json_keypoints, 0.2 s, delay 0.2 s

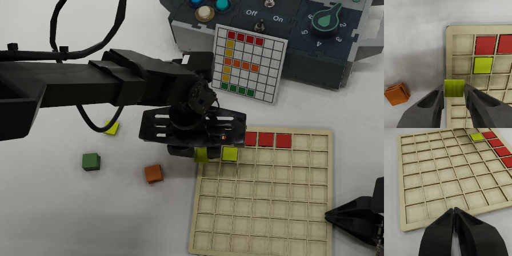R 190 -93 18, 23 81 -54, 96 -28 -1, 0. L 280 108 46, 1 -1 -100, -8 -100 1, 22. Camera 0 4 729, 42 16 -89, 7 -99 -14
{"right": {"points": [162.6, -189.7, 83.7, 180.6, -90.1, 18.6, 199.8, -95.7, 18.3]}, "left": {"points": [279.6, 109.3, 166.3, 278.7, 87.4, 46.5, 281.9, 129.2, 46.1]}}

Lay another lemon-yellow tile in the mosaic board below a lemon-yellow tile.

{"right": {"points": [163.1, -189.0, 82.3, 180.6, -90.2, 15.7, 199.8, -95.8, 15.4]}, "left": {"points": [265.7, 79.3, 153.3, 265.0, 63.4, 33.3, 267.0, 95.2, 33.3]}}
